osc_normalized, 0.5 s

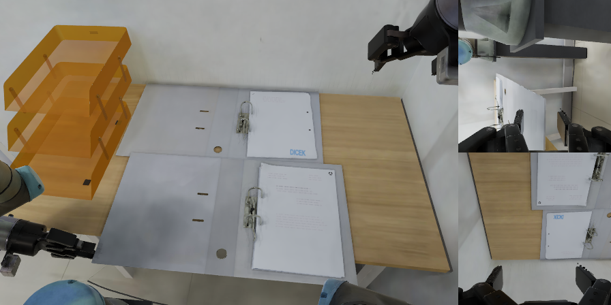R 383 -237 428, 48 -1 -88, 2 100 0, 87. L 182 405 16, -1 -93 -37, 1 37 -93, 43. Camera -88 0 774, 62 9 -78, 9 -99 -5

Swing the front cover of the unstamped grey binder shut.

[0.000, 0.000, 0.000, 0.000, 0.000, 0.000, -0.99, -0.002, -0.227, 0.179, 0.000, 0.000, 0.000, 0.01]
